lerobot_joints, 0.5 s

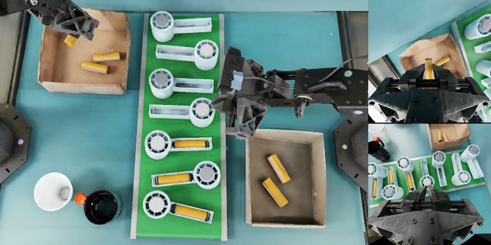R joints -11 -9 42 2 18 -2, 71 -79 124, 12 63 -77, 98 -18 0, 0. L joints 47 -6 35 7 45 -21, 270 251 104, 26 -12 -96, -42 -91 0, 20. Camera -156 -17 781, 27 1 -96, 2 -100 -1
{"right_j1.pos": -11.0, "right_j2.pos": -9.0, "right_j3.pos": 41.8, "right_j4.pos": 2.4, "right_j5.pos": 17.6, "right_j6.pos": -2.3, "right_grip.pos": 0, "left_j1.pos": 47.4, "left_j2.pos": -5.8, "left_j3.pos": 34.8, "left_j4.pos": 6.7, "left_j5.pos": 45.5, "left_j6.pos": -21.3, "left_grip.pos": 30}

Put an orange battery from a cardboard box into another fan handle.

{"right_j1.pos": -11.0, "right_j2.pos": -8.2, "right_j3.pos": 41.2, "right_j4.pos": 3.0, "right_j5.pos": 17.3, "right_j6.pos": -3.0, "right_grip.pos": 0, "left_j1.pos": 36.6, "left_j2.pos": -11.7, "left_j3.pos": 30.3, "left_j4.pos": 2.2, "left_j5.pos": 51.3, "left_j6.pos": -7.3, "left_grip.pos": 0}
